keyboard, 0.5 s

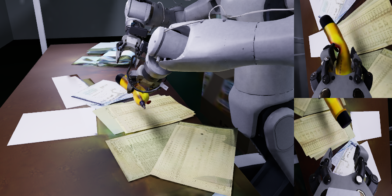R -80 263 930, -17 75 -64, -97 -25 -4, 69. L -26 298 742, -35 69 63, 92 39 9, 45. Camera 433, 0 40 91, 100 0 0

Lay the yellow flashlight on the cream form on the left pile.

R> a36 f25 w37 i6 e27 l14 x27 L> d57 f13 s62 i8 q34 l4 x45
